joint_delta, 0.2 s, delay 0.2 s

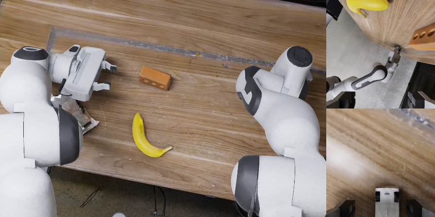R joints 8 48 -11 -97 14 143 5, 660 -274 24, -2 1 -100, 50 -87 -2, 59. L joints 3 47 21 -102 -83 69 -10, 570 233 164, 0 -100 0, 90 0 -43, 60. Camera 155 -5 1285, 30 5 -95, 18 -98 0

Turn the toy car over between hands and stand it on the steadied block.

R496528502531501506502499 L500500500500500500500501
